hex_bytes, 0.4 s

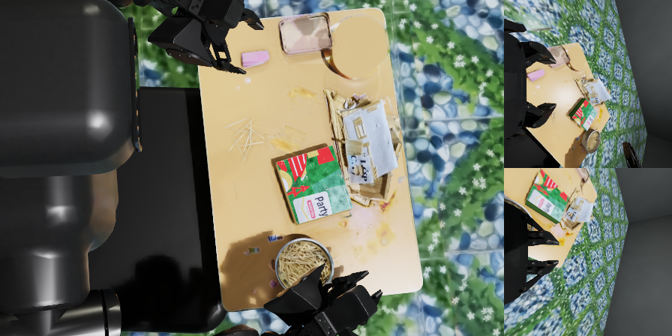R 202 1142 -23, 68 61 42, 55 -5 -83, 32. L -2 1145 413, 69 69 -22, -38 9 -92, 82. Camera 1331, 0 99 16, 100 0 0

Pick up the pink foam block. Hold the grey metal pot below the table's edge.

63F6FE75AA887C257FB766D47988EA61B64EAF736E
